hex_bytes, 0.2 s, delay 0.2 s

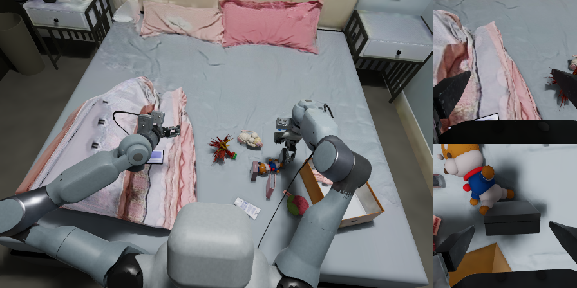R 347 1041 654, 0 100 0, 14 0 99, 100. L -179 829 664, 15 57 81, 98 1 -19, 101. Camera 1115, 2 83 56, 100 -2 0

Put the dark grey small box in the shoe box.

7FC80781C7E87FC7E9699800800800800800800000
